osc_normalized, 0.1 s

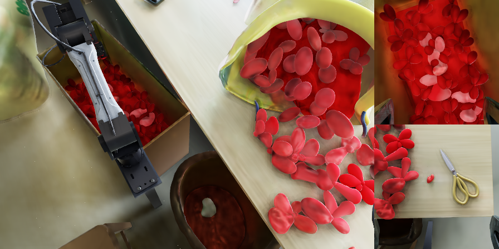R 273 -270 313, 47 1 -88, 1 -100 0, 98. L 46 760 -187, 3 32 -95, 100 -10 0, 79. Camera 6 -60 753, 22 36 -91, 86 -51 0

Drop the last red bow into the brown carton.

[0.000, 0.000, 0.000, 0.000, 0.000, 0.000, -1.00, -0.001, -0.038, 0.128, -0.018, 0.002, 0.000, -0.62]
